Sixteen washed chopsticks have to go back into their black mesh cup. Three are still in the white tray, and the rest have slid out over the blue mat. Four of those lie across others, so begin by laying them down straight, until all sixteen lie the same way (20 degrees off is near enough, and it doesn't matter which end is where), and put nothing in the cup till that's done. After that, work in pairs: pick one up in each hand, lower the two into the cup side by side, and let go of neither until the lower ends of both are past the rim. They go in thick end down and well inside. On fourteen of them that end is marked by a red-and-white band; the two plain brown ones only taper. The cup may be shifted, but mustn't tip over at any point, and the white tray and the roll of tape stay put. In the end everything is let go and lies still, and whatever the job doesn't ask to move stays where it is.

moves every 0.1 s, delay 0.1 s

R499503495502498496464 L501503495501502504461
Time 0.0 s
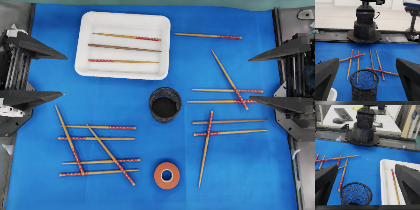C578 R541592284400507500499485599065 L455591284600502500500496400065

R498506489504496493464 L503507490503504508461
R496511480506492489477 L505512482505507512474
R493513473507489486495 L507516475507510515493
R492520469509487484500 L508521472508511517500
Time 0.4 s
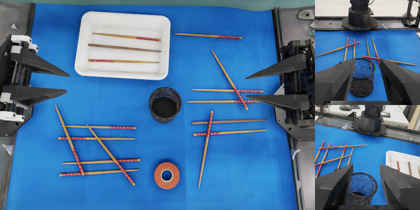C578 R540596280402518494490480597029 L456596280599514495495499400026

R493522470510487485500 L508523471508512517500
R493524471510487485500 L508526473508511517500
R493524472510487485500 L507525475509511516500
R493525474510488486500 L507526476510511516500
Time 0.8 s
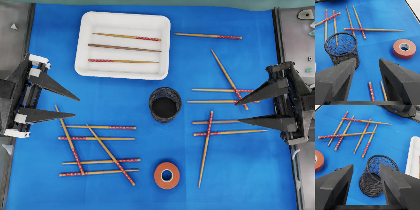C578 R539606270409539482470470591029 L458606271592537484481506402026

R494525475510488486500 L507525477509510515500
R494524476511488486500 L506525479509509515500
R494524477511488486500 L506524480509509515500
R494524479510489486500 L506524481509509515500
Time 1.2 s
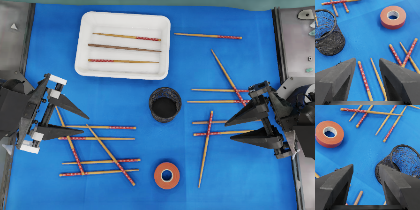C578 R538617261422558477450465579029 L459617264579557479467512406026

R495524480510489487500 L506524482509510515500
R495524481510489486500 L505525484509509515500
R495523482511489487500 L505524485509508515500
R495524484511489486500 L505523485509508514500
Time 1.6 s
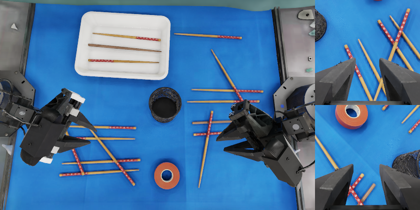C578 R537628255438575477433465566029 L461629259563575479455514412026

R495523485511489487500 L505522486509509514500
R495523486510489486500 L504522488509509515500
R496523487510489486500 L504522488509508515500
R496522488509490486500 L504522490508508515500
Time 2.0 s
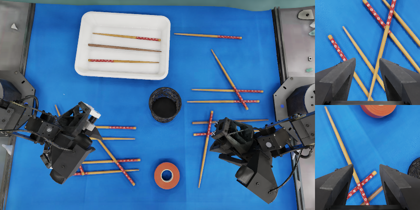C578 R536639250456588481419469550029 L461639255544588484443513419026

R497521489509490486500 L503521490508508514500
R497520491509490486500 L503519492508507514500
R497518493508491487500 L503516493507507513500
R497511494505493491500 L503510494505505509500
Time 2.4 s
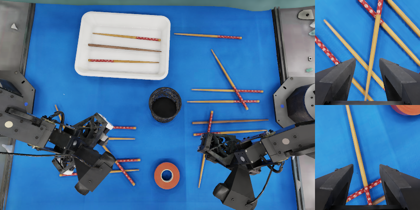C578 R536649247475596489408480535029 L461649253524597490434509425026

R497507495504495493500 L503507495504504507500
R497505496503496493500 L503505496503504506500
R497504497503495494500 L504503496503504505500
R497503497502496494500 L503503497502503505500
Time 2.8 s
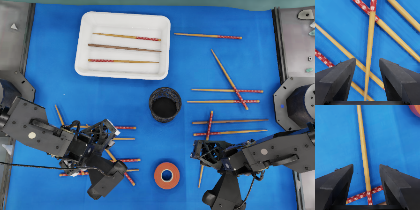C578 R536654247487599495404489527029 L461654252512599495430505429026

R496501497501497496500 L502501497501503504500
R497501497502497495500 L502500497502503504500
R498501498503496494500 L503500497503503506500
R497500498503496493500 L503500497503504506500
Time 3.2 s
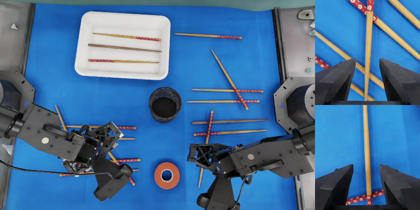C578 R536657246496600498402496522029 L461657252504600499428502431026

R497498498501497496500 L502497497501503503500
R497495498 L503495497
R496493498 L503493497
R497493498 L503492497
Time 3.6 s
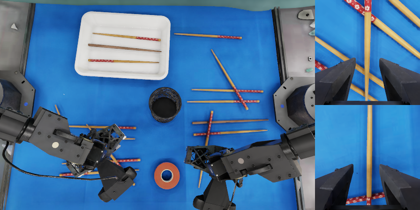C578 R536659246502600501402501518029 L461658252499600501426500433026

R497493498 L503492497
R496492498 L504492497
R497493499 L503493497
R498494499 L502494498
R498495499 L502495499
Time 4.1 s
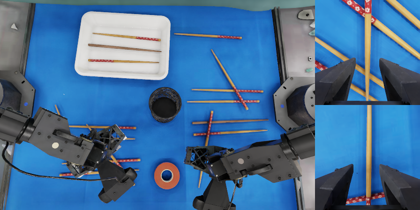C578 R536658246501600500402501518029 L461658251499600501426500433026

R498496500 L501497499
R499497500
hold
hold
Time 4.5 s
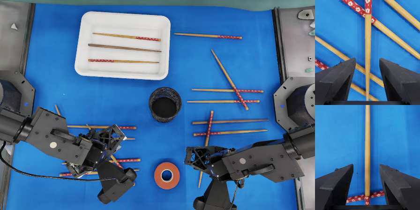C578 R536657246500600500402500518029 L462657251500600500426500433026

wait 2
R500508500 L500507499
R499514501501501500500 L500513499
R501518502 L499517500
R503520502 L497520501
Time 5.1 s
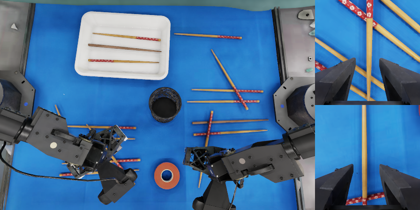C578 R535658245499600499402499518029 L463657250502600499425501433026

R504519502 L495519503501500503500
R505518503 L494518503501500503500
R506515503 L494516503
R505514503 L493516503501500503500
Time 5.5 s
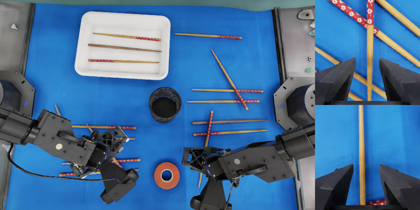C578 R534662245498600499402498518029 L463661250502600499425501434026

R505515503 L494516503
R506515504 L493515504501500503500
R506514503 L494514504
R506511503 L495511504
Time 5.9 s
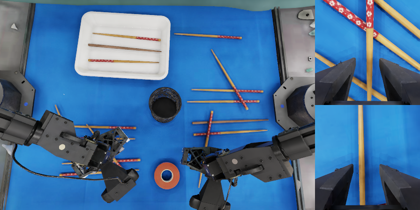C578 R534664245498600499402498518029 L463663250502600499425501434026

R506509503 L494510503502499503500
R506508503 L494509504
R506508503 L494509504
R506508503 L495508504
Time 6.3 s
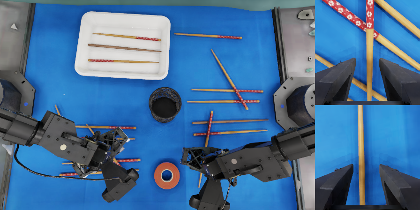C578 R534665245498600499402499519029 L463664250502600499425501434026

R504506503 L494508503
R502503501 L495507502
R502502501 L496504502
L498502501
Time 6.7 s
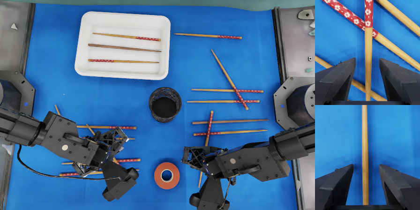C578 R535666246500600500402500519029 L462665251500600500425500433026

hold
hold
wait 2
R499500500500500500485 L500500500500500500488
R500500500500500500485 L500500500500500499488
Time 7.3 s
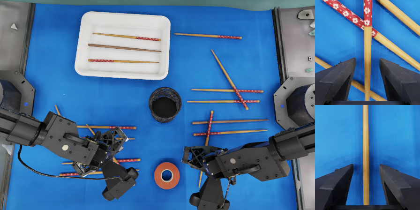C578 R535666246500600501402500519026 L462666251500600500425500433024

R500500500500500500491 L500500500500500500493
R499499499
hold
hold
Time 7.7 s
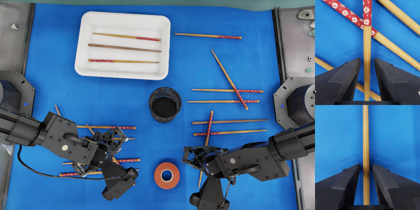C578 R535667246500600501402500519014 L461666251500600501425500433015

hold
R500500500500500500486 L501499500499500499485
R499499499500500500486 L501499500499500499485
R500500500
hold
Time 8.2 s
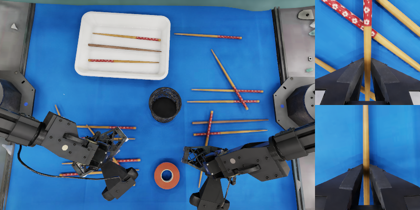C578 R536667246501600501402500519005 L462666251500600500426500433004

hold
hold
R499492499 L499492501
R500486500 L500485501
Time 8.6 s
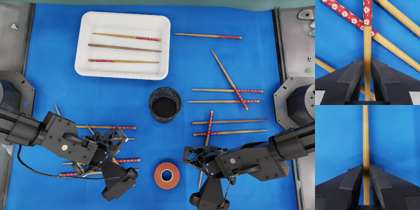C578 R536667246501600501402501519005 L462666251500600500425500434004

R499484500 L500485500
R497483498 L501487499
R497482497499505502496 L502485498500496500496
R497480497499510503496 L503482495500493500496
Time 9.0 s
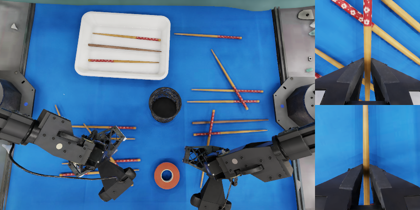C578 R536663246502600501402502520005 L460662251499600500426500433004

R499477493499515503496 L503480490500488499496
R500477491499519503496 L503480487499486499496
R502478487500520503496 L502481482499485498496
R502479485500521503496 L501483480500485499496
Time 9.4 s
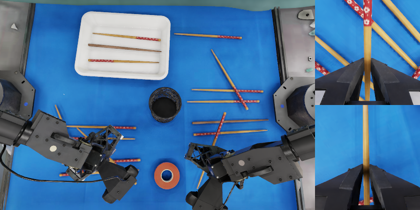C578 R537658245501600501408501540005 L460657249498600501437499422004

R504482483499521503496 L500486478500486499496
R504484482499520503496 L500488478500487499496
R505488481499520503496 L500491477499487499496
R505489480499521503496 L500493477499487499496
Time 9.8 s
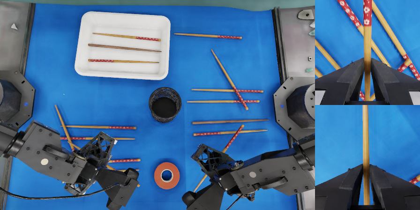C578 R539654240500600501423500564005 L459654243498600501453500412004

R505492479499521503496 L499496477500486499496
R505495480499520503496 L499499477500486499496
R505497480499520503496 L499504477501487500496
R504501481499520503496 L499507478500486500496
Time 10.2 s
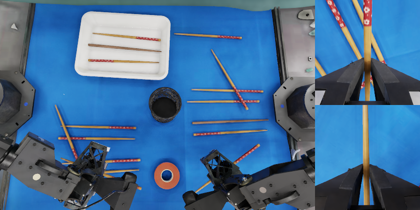C578 R542653234499600501444499583005 L458652236499600500470499405004

R504506482499521502496 L499509479500485500496
R504509483499520502496 L499510480500485500496
R503512485499521502496 L500513481501485500496
R503514487499520502496 L501514482500484500496
